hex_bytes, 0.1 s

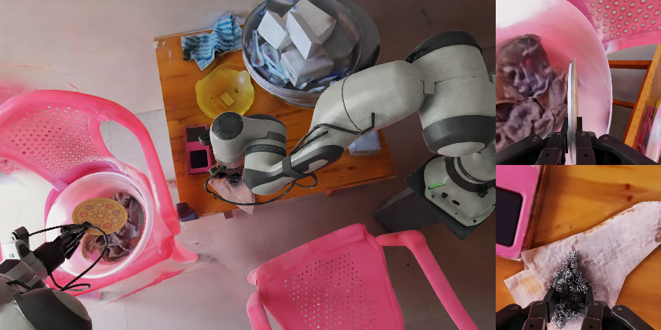R -44 1069 325, 0 100 1, 91 -1 41, 36. L -484 1082 159, 38 63 68, 30 -78 55, 10. Camera 1090, 0 95 31, 100 0 0

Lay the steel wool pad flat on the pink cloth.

800800800800800800FFB7FD7BA8797D47FB7FEFFF
